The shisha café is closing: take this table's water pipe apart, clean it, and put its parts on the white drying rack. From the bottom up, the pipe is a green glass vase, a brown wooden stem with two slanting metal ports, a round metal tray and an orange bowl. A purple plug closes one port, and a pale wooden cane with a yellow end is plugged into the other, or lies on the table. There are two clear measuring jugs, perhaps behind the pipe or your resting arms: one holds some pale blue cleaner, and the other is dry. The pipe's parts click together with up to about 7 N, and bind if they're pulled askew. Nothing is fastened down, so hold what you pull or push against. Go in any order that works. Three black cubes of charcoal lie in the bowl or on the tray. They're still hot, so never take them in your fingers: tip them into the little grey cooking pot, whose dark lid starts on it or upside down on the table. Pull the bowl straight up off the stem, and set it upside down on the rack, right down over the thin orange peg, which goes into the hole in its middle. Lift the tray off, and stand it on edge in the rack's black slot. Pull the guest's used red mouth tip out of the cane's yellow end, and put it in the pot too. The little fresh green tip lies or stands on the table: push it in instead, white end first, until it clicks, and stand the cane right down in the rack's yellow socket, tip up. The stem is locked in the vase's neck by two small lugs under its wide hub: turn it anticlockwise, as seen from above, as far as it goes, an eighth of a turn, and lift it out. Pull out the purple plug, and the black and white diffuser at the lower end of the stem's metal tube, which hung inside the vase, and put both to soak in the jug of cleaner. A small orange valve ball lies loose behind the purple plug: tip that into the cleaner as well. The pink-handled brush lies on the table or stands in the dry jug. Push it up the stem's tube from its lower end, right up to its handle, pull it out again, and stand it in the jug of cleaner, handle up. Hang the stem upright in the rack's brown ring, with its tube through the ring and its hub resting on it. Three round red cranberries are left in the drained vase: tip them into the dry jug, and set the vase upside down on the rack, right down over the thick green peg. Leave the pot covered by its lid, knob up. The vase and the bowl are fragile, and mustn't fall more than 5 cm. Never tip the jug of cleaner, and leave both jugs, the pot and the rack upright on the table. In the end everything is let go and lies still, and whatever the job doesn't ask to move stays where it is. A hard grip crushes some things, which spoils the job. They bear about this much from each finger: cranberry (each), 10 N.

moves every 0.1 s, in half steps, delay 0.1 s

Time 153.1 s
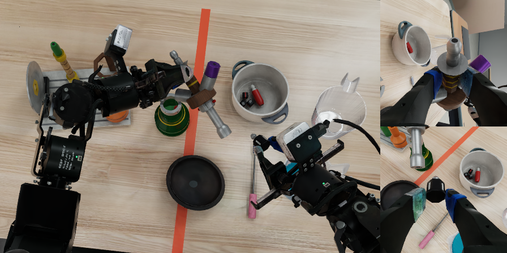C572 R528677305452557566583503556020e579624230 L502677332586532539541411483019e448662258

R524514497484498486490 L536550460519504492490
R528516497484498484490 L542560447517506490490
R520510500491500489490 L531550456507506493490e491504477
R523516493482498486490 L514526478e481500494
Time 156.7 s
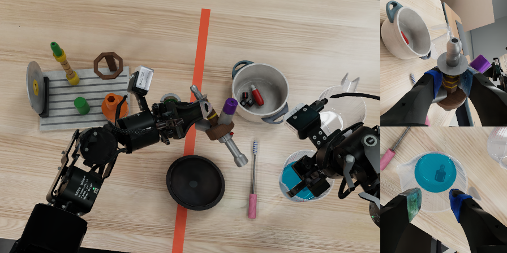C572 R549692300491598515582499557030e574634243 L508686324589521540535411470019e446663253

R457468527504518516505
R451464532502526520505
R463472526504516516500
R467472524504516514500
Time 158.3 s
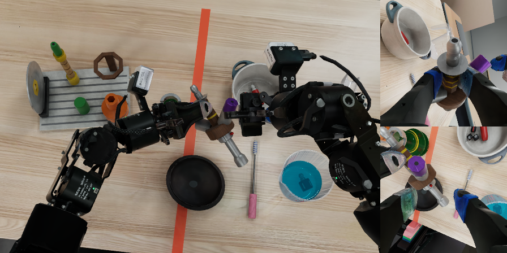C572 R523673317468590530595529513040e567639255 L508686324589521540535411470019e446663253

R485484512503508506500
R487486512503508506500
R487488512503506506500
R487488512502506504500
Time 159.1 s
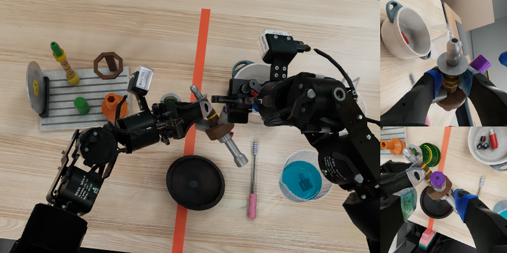C572 R518670320466588534594534507040e565640258 L508686324589521540535411470019e446663253

hold
hold
R492514503498500498500
R487532508496498496500
R487536508495498494500
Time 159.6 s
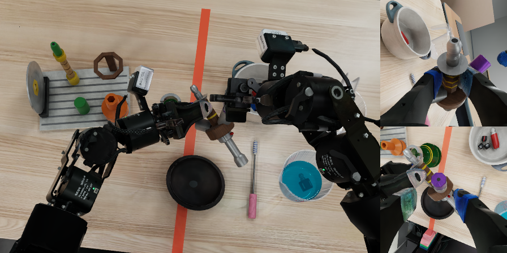C572 R517672321466588532594534506040e564640259 L508686324589521540535411470019e446663253

R491532509495498494500
R493524509
R495522509498500496500
R496512504498500496468
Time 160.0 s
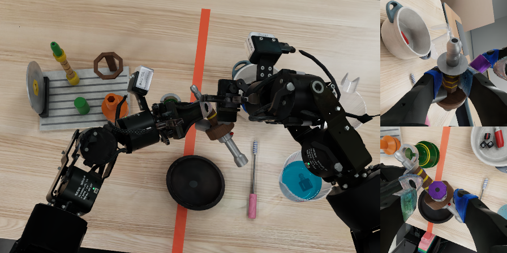C572 R515678322468590530595532506040e561642261 L508686324589521540535411470019e446663253

R498504502500498498468
R502498502502500500481
R500500500500500500489
R500500500500500500489
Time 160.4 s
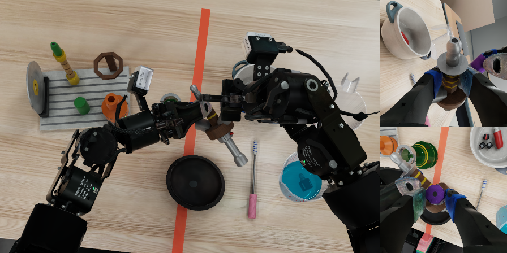C572 R515678323469590530595531506020e560642262 L508686325589521540535411470019e446663253

R502500500500500500489
R504502498502502500490
R508502497504504500490
R503486506
R499474512502500502490
R502470516
R506466519
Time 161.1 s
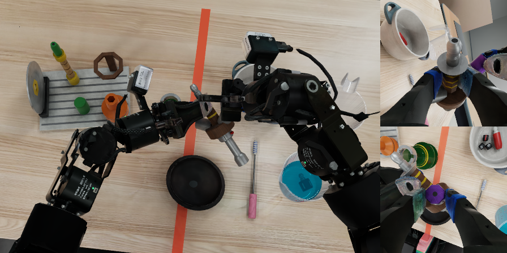C572 R515676323469590530595530506020e561641262 L509684325590519540533411469019e446663253

R508476515 L498508498
R503486510 L498506498
hold
hold
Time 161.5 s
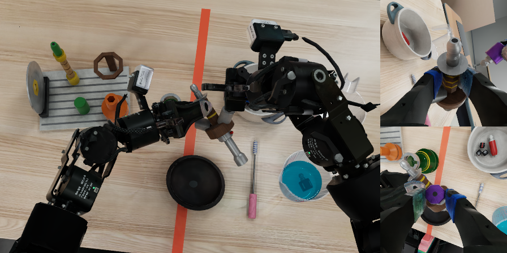C572 R516673325469590532595530506020e561640263 L508686325589522540535412470019e446663253

hold
hold
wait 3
R512482497
R521464492500502498490
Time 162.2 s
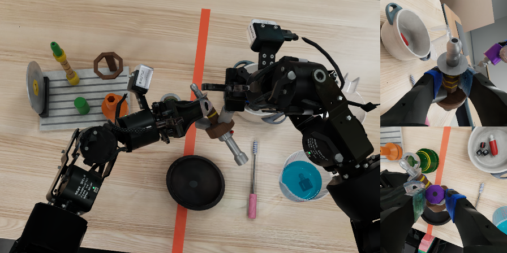C572 R516672325468590531595532506020e562639263 L508685325589521540535411469019e446663253

R538488480493502493490
R544520467487500489490
R544538461482498488490
R544542461482498488490
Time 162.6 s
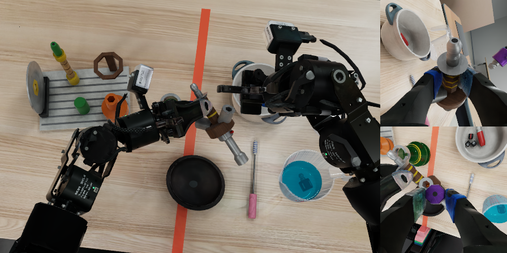C572 R524672320474593526596526503020e565637261 L508685325589521540535411469019e446663253

R550542460484500486490e524484479
R556544459482502486490e526480479
R539530473489500489490
R537530474489500489490
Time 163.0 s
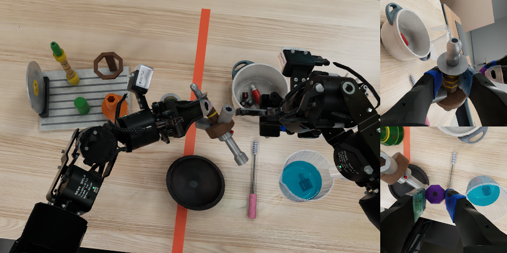C572 R533680313481597515598519501020e569635257 L508685325589521540535411469019e446663253

R544538465484500488490
R553544458482502486490
R537530470487500491490
R537530472489500489490
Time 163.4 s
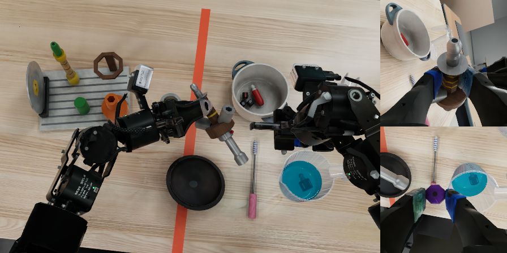C572 R540687307487599506599513499020e571634254 L508685325589521540535411469019e446663253

R546536464484500488490
R553544456482500486490e511486489
R544552463484500488490e506494495
R533562470487498491490
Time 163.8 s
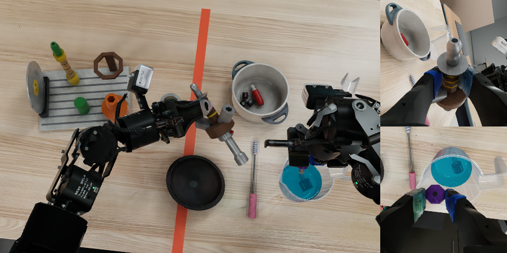C572 R549695299496600495600504499020e572634252 L508685325589521540535411469019e446663253

R517560486493500495490
R503558490
R497554494
R502552496
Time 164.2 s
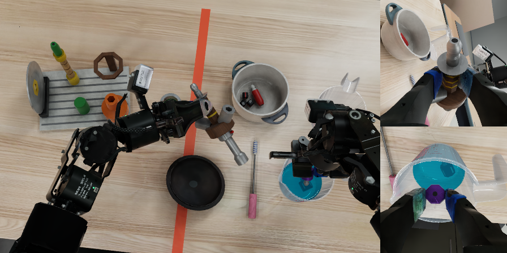C572 R551706299497600494600503497020e570636253 L508685325589521540535411469019e446663253

R502544496
R501538494
R502522496500498498514 L511498493517502504490
R500508496500498500511 L523496487533504508490
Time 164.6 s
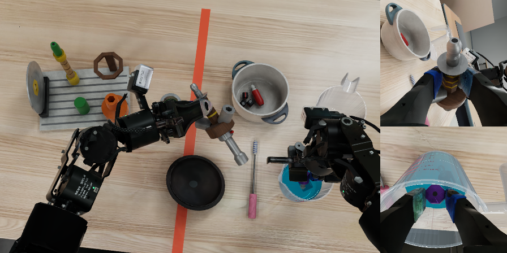C572 R551712298498600494600502497022e568639253 L509685325589521541536414465019e446663253

R500502500500498500507 L528496481537506510490
L532494480537506508490e488498499
R502476502 L532496480537506508490e482498504
R503448508502500500500 L529502476535508510490
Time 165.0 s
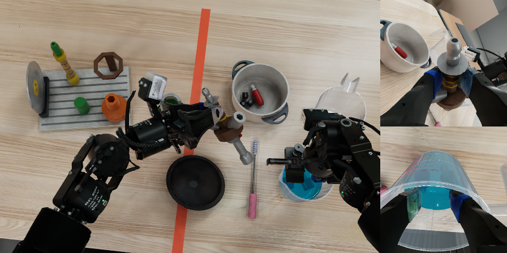C572 R551712298497600492600503499030e569638253 L514684321589516543540429442019e445663252

R503432508 L528500481535506508490
R505428507 L528496483537504508490
R519438494502506502500 L532496482535504508490e491496513
R540446483504512504500 L530494484533504506490e488496519
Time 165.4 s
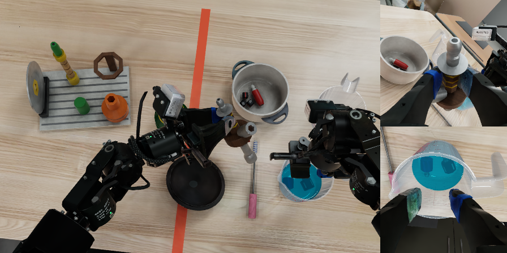C572 R552699298496600494600504498030e572633251 L520683318589509544542449425019e444663252

R542462483502512502500 L521500490525506509490
R547474485504514504506 L518498496521502506490
R554482478505518507506 L518494496525500505490
R572480476507520505500 L523496489525502505490
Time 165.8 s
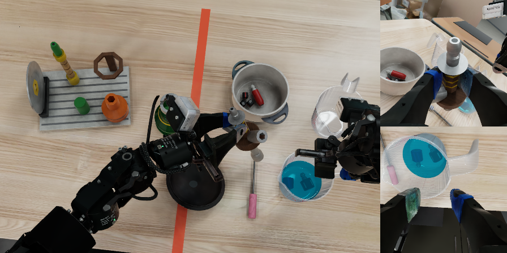C572 R562692295492600498599507487035e577627245 L523683316590507543543465417019e443662254

R551486484504514502500 L517496494516502502490e496496517
R523494491500506500500 L523494493523502505490e500496520
Re495514493 L531494486535504510490
Re495518494 L538496480539504510490
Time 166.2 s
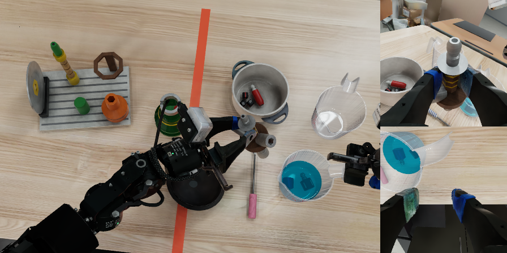C572 R569690293491600500598509480035e579624240 L528683314591504542542482411019e444662256

L542494479539504508490
L542494481541504507490
L542492481541504507490
L527494489525502503490
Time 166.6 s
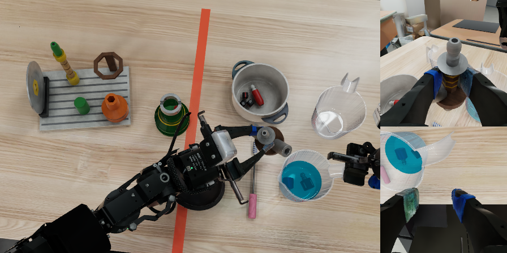C572 R569690293491600500597509480035e578626239 L535682309592499540540510409019e448662258

L525492489521502504490
L525494491527502505490
L529492487527504503490e514494520
Re496514496 L517494494516502502490e506494517
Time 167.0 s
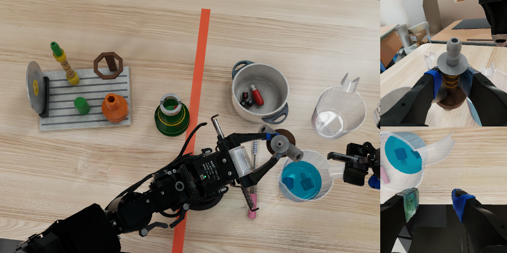C572 R569690293491600500598509480035e578626239 L540682307593496538537524411019e450662259

Re496514496 L513494494514502502490
L514492496516500502490
L517492494518502502490
L517490494518502500490
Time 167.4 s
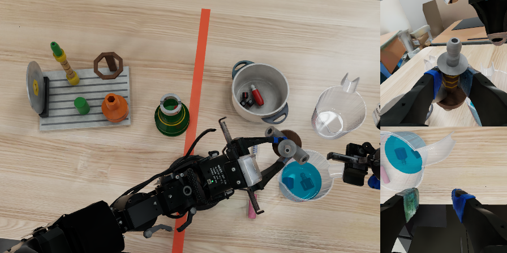C572 R569690293491600500598509480035e578627239 L542682305593496536536532412019e452661261

L515492494516502502490
L515492494516502502490
L510494497510500501490
L506494499
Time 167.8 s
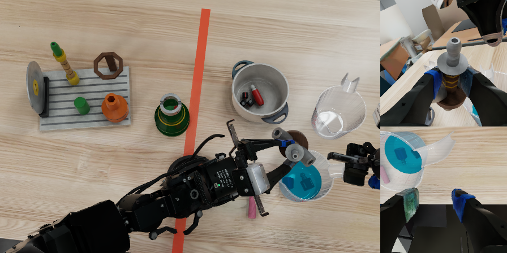C572 R569690293491600500598509480035e578627239 L545682304593495535534539415019e453661262

L504494502e499496512
L502494502e499496510
L500496502506500501490
L498498502
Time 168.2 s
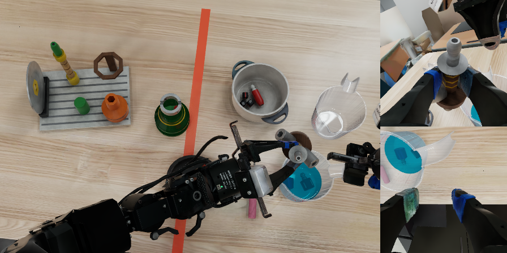C572 R569690293491600500598509480035e578627239 L545681303594494535534540415019e454661263

L500496502
hold
hold
hold
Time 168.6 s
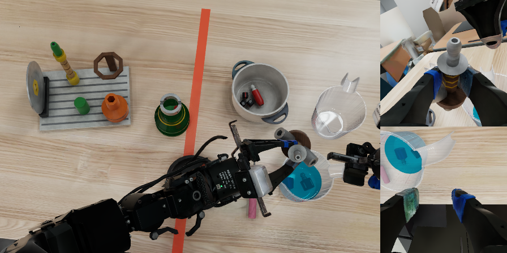C572 R569690293491600500598509480035e578627239 L545681304593494535535541415019e453661263

hold
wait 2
L498500498515502508490
L497502494528502517490
L499504492533504520490
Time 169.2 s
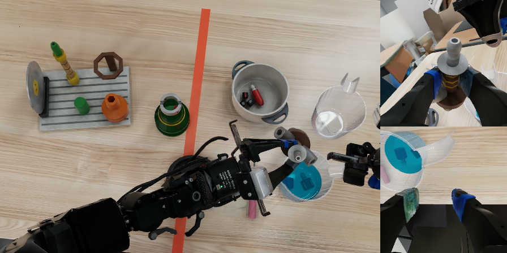C572 R569690293491600500598509480035e578627239 L545681304594496535532551420019e452661264

L505504489531504521490
L507504491531504521490
L509504491533506520490
L509506491533508520490
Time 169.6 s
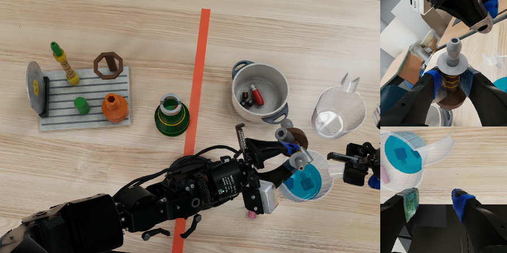C572 R569690293491600500598509480035e578627239 L546682301595503531520571433019e451660266

L507508491533506520490
L507508491533506520490e502502498
L509508489532508518490e505504493
L507508495526506515490
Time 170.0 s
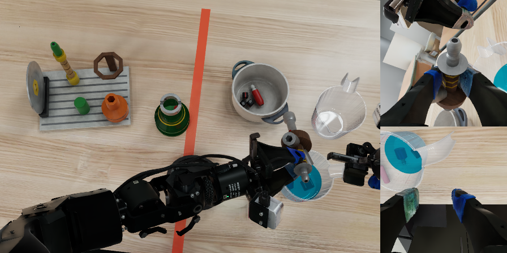C572 R569690293491600500598509480035e578627239 L548684299596510527504588452019e451659268

L511510489522506516490
L511510489518506514490
L511506489519508512490e509504491
L509508491524508513490e509504489
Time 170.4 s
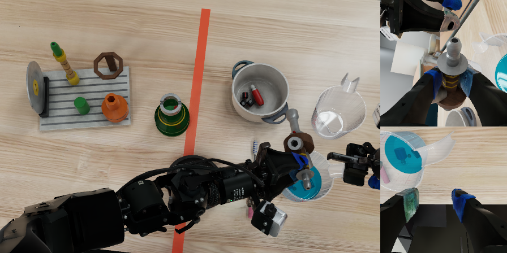C572 R569690293491600500598509480035e578627239 L549686297596517524491594468019e451659268

L506506497517502510490
L504506496509502505490
L502502496
L502502498
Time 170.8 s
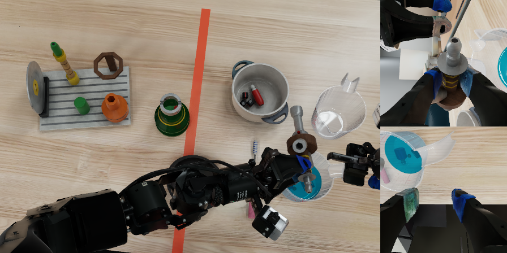C572 R569690293491600500598509480035e578627239 L550687297595519524487596475019e452659267

hold
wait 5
L492480503494500499490
L485460508488500497490
L469456508477500493490
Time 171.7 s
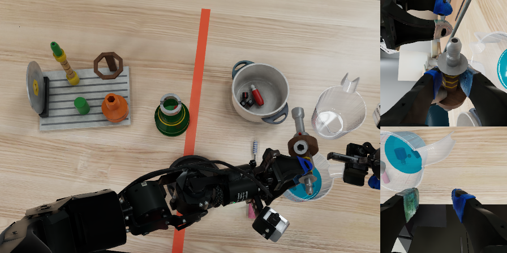C572 R569690293491600500598509480035e578627239 L549684296596519522487595471019e450659267

L459462509467500492490
L453468509463500492490
L455466509465500492490
R479506492504502500500 L455464509465500492490
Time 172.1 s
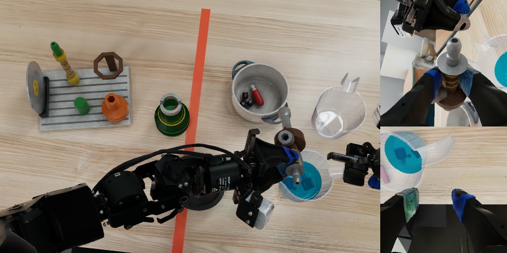C572 R569690293491600500598509480035e578627238 L541677298597519518492585448019e442658267

R458512483506504499500 L455464509465500490490e464498484
R442516470506502499500 L460468507469500492490e470500483
R440516469508504499500e494514466 L464474506473500493490
R438518469508502499500e490522467 L468476504477502493490
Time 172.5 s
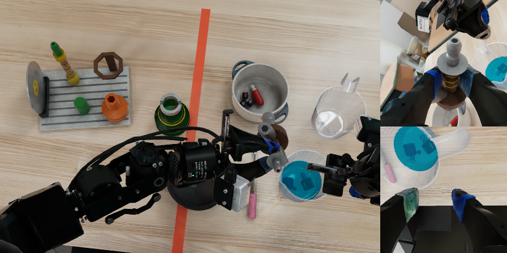C572 R559694288492600504597509478035e577629235 L533672299598518514497572430019e436658265

R438522471510500499500 L468478506477500495490
R436526469510498501500 L470478505477500495490
R438528467510498499500 L470478505477500495490
R455518477506498499500e483526478 L478486505484500498490
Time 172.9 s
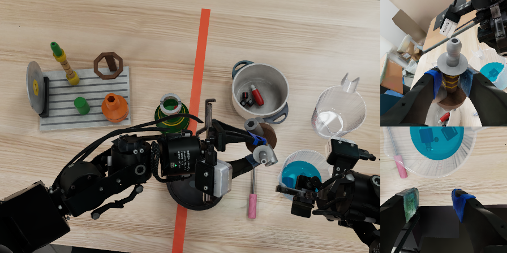C572 R548699283494599513597509478035e575633230 L528668300598515511499560420019e432657264

R454526487504494498500e474542487 L476486505484500498490
R452538502507494493500 L472480503477502495490
R441546495505490493500 L468476506477502495490e469482510
R445544508503490492500 L468478506477500495490e467478514
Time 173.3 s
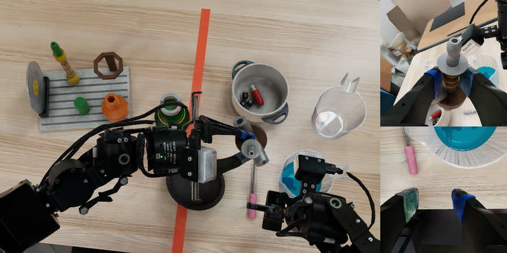C572 R537706280497599515599506484035e569642229 L523665301599514509501546411019e428655264

R446542522505490489500e446560520 L468478506479502496490
R447542528505488489500e438560519 L470476503477502495490
R465528512500494496500 L482482502488502497490
R490510501 L474478505483500496490e471474513
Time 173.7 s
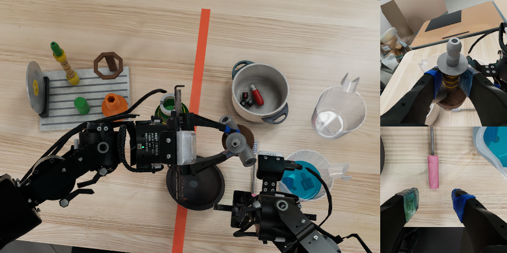C572 R527714284501599517599501490035e561651231 L518662302599512507502534406019e423652265

R504500504 L462470504469502492490e460464517
R504500502e482512484 L470480505481502496490
R504500504e478514480 L476480503486502498490
L476474501479504494490
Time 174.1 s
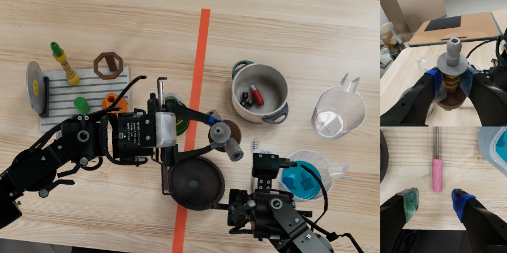C572 R528713285502598519599500490035e558652231 L513658303599509505503517402019e418647267

R500502496 L472474505481502494490e474466515
L481480506489502495490e478466519
Re471514477 L484486500492502499490
Re467516476 L486484500490502497490
